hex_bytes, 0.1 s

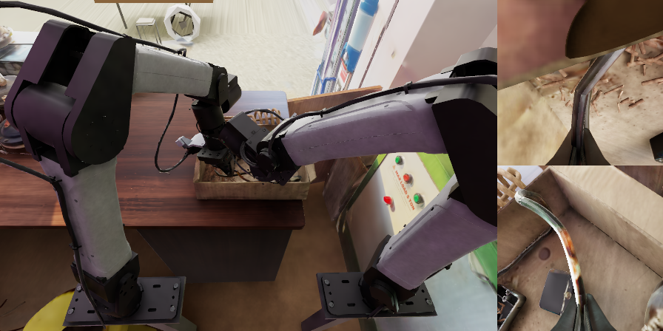R 78 463 394, 25 68 69, 76 30 -57, 5. L -46 491 371, 21 96 -18, 39 8 92, 4. Camera 550, 0 78 62, 100 -1 0

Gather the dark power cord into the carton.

8018037FB800800800FFF800800800800800800FFF
